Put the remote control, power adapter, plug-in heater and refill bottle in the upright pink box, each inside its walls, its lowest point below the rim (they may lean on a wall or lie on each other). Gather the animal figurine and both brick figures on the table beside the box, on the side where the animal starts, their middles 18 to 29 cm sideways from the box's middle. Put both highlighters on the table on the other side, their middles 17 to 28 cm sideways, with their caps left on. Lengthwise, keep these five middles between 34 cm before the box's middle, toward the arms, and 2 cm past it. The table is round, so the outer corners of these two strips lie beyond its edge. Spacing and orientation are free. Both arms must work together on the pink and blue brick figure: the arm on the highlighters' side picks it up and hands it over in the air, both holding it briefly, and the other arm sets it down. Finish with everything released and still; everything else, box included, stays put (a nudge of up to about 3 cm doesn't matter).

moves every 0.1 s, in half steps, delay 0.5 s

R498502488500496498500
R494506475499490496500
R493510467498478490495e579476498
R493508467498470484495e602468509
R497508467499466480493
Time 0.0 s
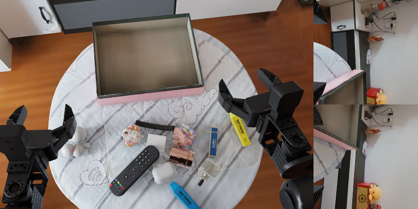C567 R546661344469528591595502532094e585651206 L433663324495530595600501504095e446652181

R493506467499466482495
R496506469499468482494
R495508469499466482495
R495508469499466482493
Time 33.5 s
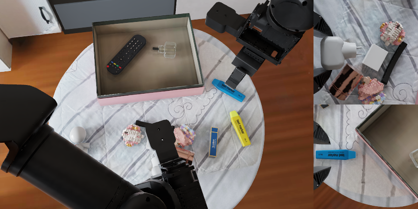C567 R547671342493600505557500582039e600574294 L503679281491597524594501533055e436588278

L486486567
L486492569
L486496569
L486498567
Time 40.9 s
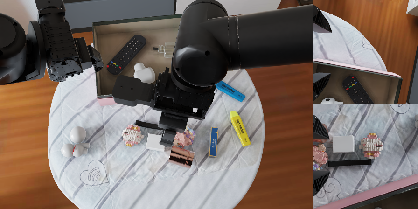C567 R504673308492600502520500598055e574573300 L450662341491597524594500533071e406584261

R489502492e496512501
R487502492e494514501
R489502492
R494500497
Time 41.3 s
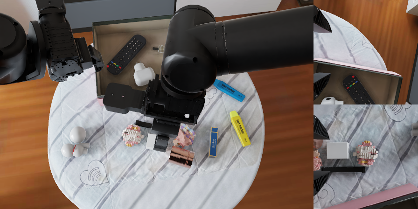C567 R500673305492600501517500599055e570573300 L451662341492597525595500532071e406584261

hold
hold
hold
R500510498
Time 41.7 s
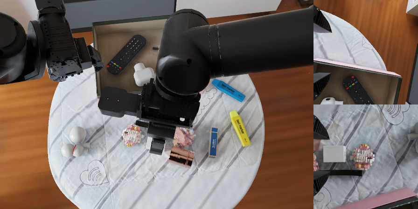C567 R498674304492600501516500599055e568575301 L450662341492597525595500532071e406582261

R500518498
R501530496
R501536496500502500500
R503526496
R504522499
R502522500e504526501
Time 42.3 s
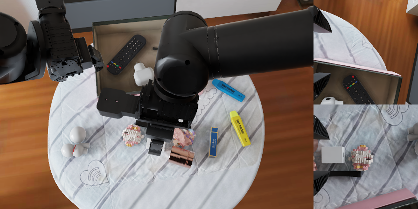C567 R498675303492600501516500599055e568576301 L450662341492597525595500532071e406582262

R502520498e504528499
R500514498
R500514502
R502516500
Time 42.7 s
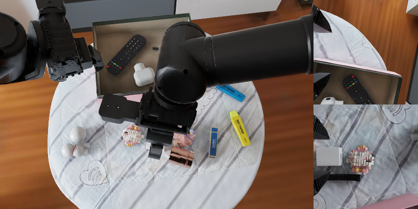C567 R498680303491600501517500599055e568580301 L450662341492597525595500532071e406582262

R502510500
R502510498
R500512500
R502510498500500500460
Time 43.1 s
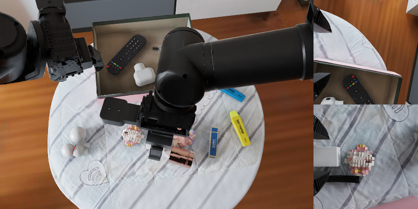C567 R498684303491600501517500599055e568584301 L450662341492597525595500532071e406582262

R502506498500500500460
R502504500500500500460
R502504500500500500465e504512499
R502502500500500500465e504510499
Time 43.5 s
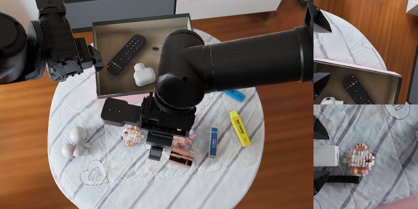C567 R498686303491600501517500599055e568585301 L450662341492597525595500532071e406582262

R502502500500500500465
R502504500
R502504500
R502504500
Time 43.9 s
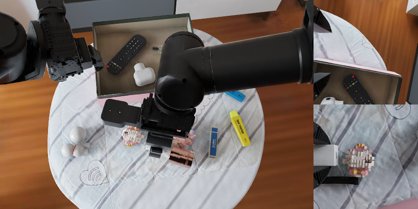C567 R497686303491600501517500599036e568585301 L450662341492597525595500532071e406582262

R502502500
R502502500
R502504500
R502504500
R502502500
R502502500
R502494500
R502484500
R503456505
R503434509
R498436512
R502444525502504500490 L492500489
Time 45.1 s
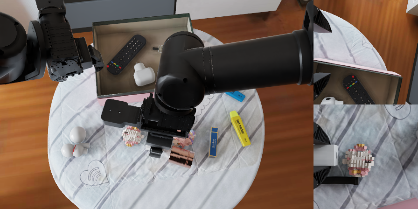C567 R497686303491600501517500599036e568586301 L450662341492597525595500532071e406582262

R509444538502510500490 L485500478500502500500
R510452552502514500490 L471502461500510502500
R512466558502514500490 L465504450498516502500
R515478561500514500490 L468506443498518500500
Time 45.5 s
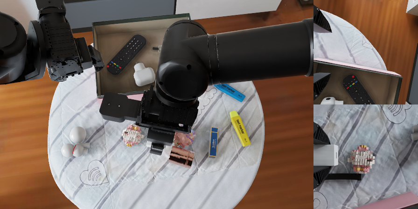C567 R498677303491600501517501598036e569581301 L450662341492597525595500532071e405582261

R515484563500514500490 L472506441500518500500
R515488563502516500490e496478497 L491510438500518500500
R515490563502516500490e494476497 L505514438500520500500
R517492565502514498490 L530518448500520500500
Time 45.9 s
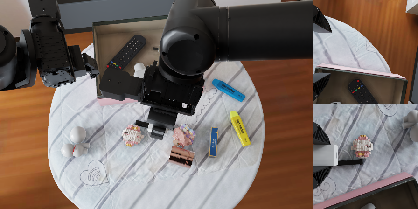C567 R499668310491600502524500597036e570575301 L447662336493597525596500528071e401582257

R517494565500514498490 L543522456498518500500
R517494563500514500490 L555522468498520500500
R517494563502516500490 L558520476498520500500
R517498561500516500490 L561520481500520500500e517524523
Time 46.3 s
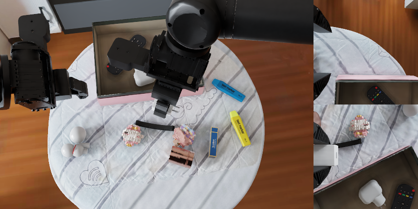C567 R502665322491600503534501594036e570572300 L443663324496597526599500515071e394582249

R517502561500514498490 L559522482500520500500e519526523
R517512561500514498490e470500500 L561522481498520500500
R516524557500514500490e468508499 L561518483498520500500
R517538549502514498490 L559518484500520500500
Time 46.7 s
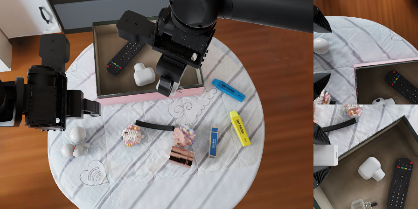C567 R505663335492600504543500590036e568571300 L452667317500597526600500501071e394583248

R515548539500512498490 L555520484500518500500
R509556522500506498490 L547518483498516500500
R508554515 L541514486498514500500
R505548505 L534512491500508502500
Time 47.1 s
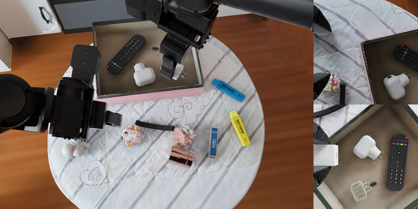C567 R507665347492600504552501586036e563572300 L465671313503597526599500487071e398587253

R504542501 L527512492500506502500e516520513
R504536501 L519510493e511520508
R502532500 L517508496
R502524500 L508504499
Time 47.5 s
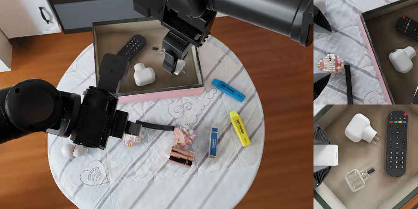C567 R509674354493600506557500582036e557577300 L476674311507597525597500475071e402589258

R502518500e500524498
R504510501500500500518e502520498 L496500501
R497506495497502504518 L496500501
R500500500500500500516
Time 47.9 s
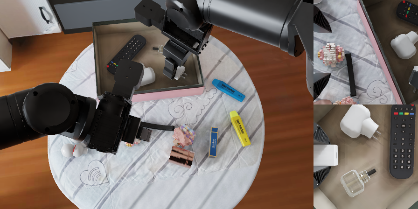C567 R510682354493600506557500582036e556582300 L481675309507597524596500471071e405591260

R500500500500500500507
R500490500
R500482500
R500460502
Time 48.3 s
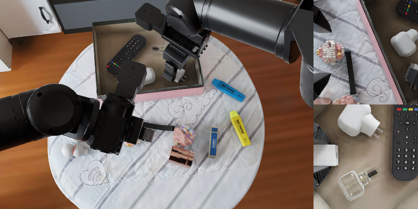C567 R510685354493600506557499582041e556586300 L482676309507597524596500471071e406592261

R500448502
R499446504
R500468502
R502474502
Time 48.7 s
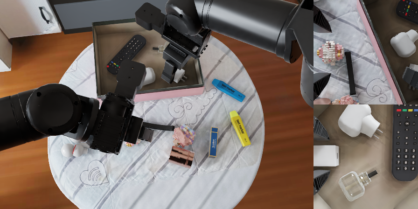C567 R510684354493600505557500582053e556585300 L482676309507597524596500471071e406592261

R502474500
R500474502
R500480500
R500482500
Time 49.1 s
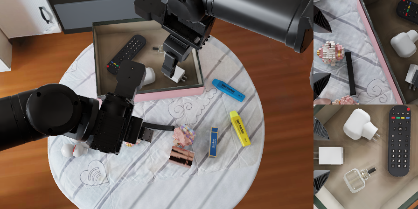C567 R510675354493600505557500582053e558580300 L482676309507597524596500471071e406592261

R500482500
R500484500
R502484500
R502488500
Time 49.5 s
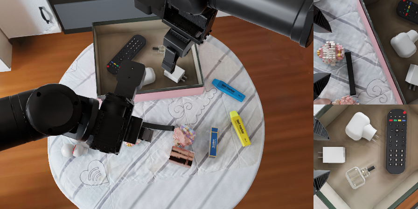C567 R510671354493600506557500582053e558578300 L482676309507597524596500471071e406592261

R500494500
hold
hold
hold
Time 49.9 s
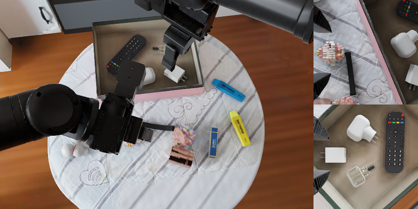C567 R510668354493600506557500582053e558576300 L482676309507597524596500471071e406592261

L502510502
L502520502500498500500
L504530499500496498500
L505536497
L503526494
L505520497498498500500
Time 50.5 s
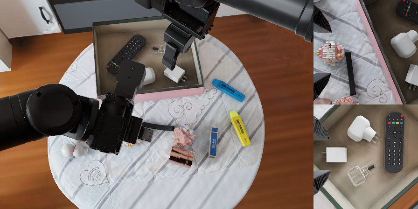C567 R510667354493600506557500582053e559575300 L482676309507597524596501471071e406592261

L504520499
L502520498
L502516498
L504514499
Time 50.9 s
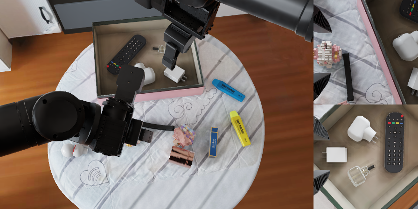C567 R510667354493600506557500582053e559575300 L482681309507597525596500473071e406595261

L505516497
L505512497
L504510499
L504510499
